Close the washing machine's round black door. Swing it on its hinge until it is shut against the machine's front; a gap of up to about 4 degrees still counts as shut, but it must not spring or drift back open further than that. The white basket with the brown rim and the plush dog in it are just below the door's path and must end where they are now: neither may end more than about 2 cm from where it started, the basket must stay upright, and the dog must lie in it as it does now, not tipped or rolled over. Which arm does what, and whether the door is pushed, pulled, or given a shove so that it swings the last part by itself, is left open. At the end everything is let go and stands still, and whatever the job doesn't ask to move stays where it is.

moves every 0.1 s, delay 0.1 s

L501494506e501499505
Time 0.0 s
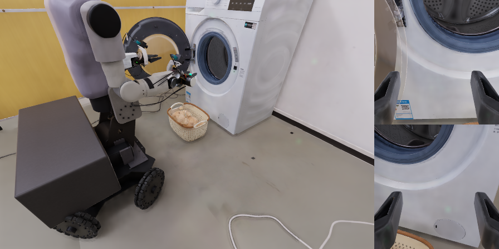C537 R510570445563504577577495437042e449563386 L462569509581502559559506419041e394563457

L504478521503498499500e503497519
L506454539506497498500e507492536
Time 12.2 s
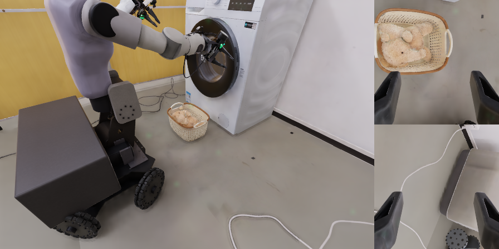C537 R551558440584554501553416490041e486531405 L462531527569572500550452428041e403525499

done
